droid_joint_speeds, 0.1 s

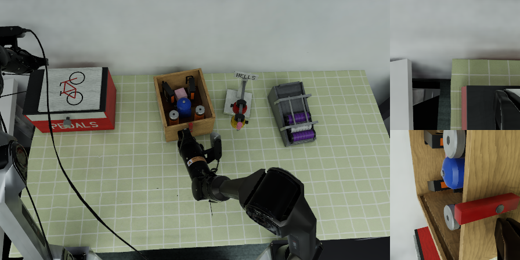R joints 52 115 -46 47 -47 71, 367 -18 73, 87 26 -42, -41 -11 -91, 0. L joints 14 126 -121 -10 57 17, 556 418 183, 53 2 -85, 2 -100 0, 0. Camera -1 -7 909, 41 -6 -91, -5 -100 4

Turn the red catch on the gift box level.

[-0.12, -0.03, 0.11, -0.22, -0.03, 0.13, 1.00, 0.00, 0.00, 0.00, 0.00, 0.00, 0.00, 1.00]
